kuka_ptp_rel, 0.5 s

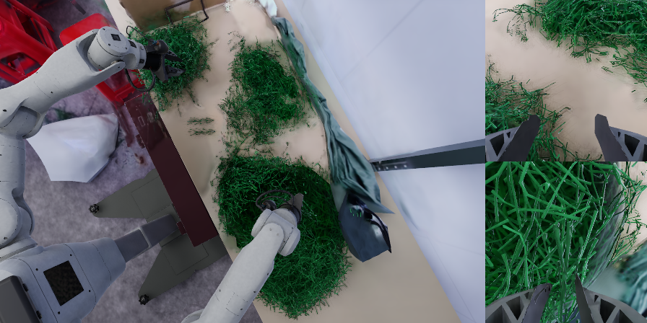R joints 4 -72 -11 -44 -6 -2 68, 668 -171 181, 38 -7 -92, 81 50 30, 23. L joints 26 -22 -29 -68 -65 52 -19, 584 459 185, 61 -11 -79, -16 -99 0, 44. Camera 565 -10 1029, 4 7 -100, 86 -51 0

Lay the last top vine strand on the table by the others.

R: PTP_REL {A1 4.22, A2 4.48, A3 1.34, A4 -18.44, A5 0.85, A6 10.42, A7 3.40}
R: GRIP(0.0)
L: GRIP(44.4)
